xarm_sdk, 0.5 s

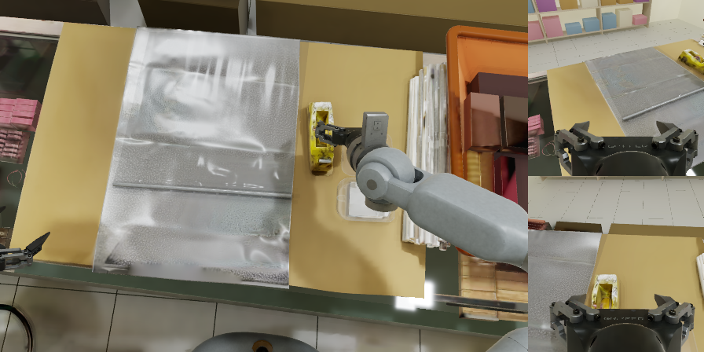R 612 -134 121, 68 16 -71, 14 -99 -9, 102. L 301 454 223, 75 -31 -58, -39 -92 -1, 102. Camera 103 -9 1155, 33 3 -94, 10 -100 0
right.set_servo_cartesian([611.7, -134.4, 120.8, -173.1, -44.0, 3.5])
right.set_gripper_position(850)
left.set_servo_cartesian([301.3, 454.4, 223.0, -179.1, -54.5, -23.7])
left.set_gripper_position(850)

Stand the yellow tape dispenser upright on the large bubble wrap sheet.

right.set_servo_cartesian([587.1, -100.2, 81.2, -180.3, -38.0, 5.9])
